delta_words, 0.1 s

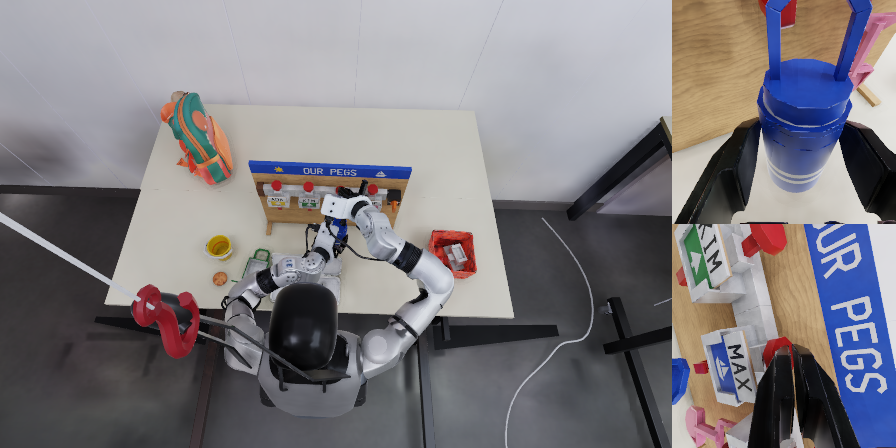R 20 804 511, -42 44 79, 24 -78 57, 0. L 12 958 461, 41 45 80, 89 -1 -45, 50. Camera 1069, 1 89 46, 100 -1 0

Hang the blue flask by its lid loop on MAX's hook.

R right 2 down 9 near 1 tipnear 2 L left 1 up 1 away 1 tipaway 0 close 42
